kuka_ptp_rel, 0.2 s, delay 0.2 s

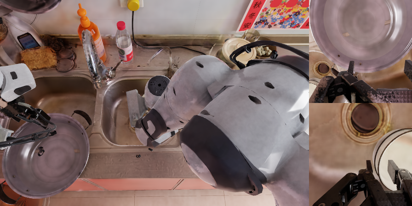R joints 42 41 -8 -127 4 176 110, 480 -12 -72, 18 2 -98, 97 17 19, 31. L joints -27 -40 37 -161 27 124 -1, 331 348 212, 0 0 -100, 26 97 0, 79. Camera 93 8 818, 44 -2 -90, -2 -100 1

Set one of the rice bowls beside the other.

R: PTP_REL {A1 0.09, A2 -0.03, A3 -0.14, A4 0.02, A5 0.04, A6 -0.10, A7 0.01}
R: GRIP(0.0)
L: GRIP(79.1)
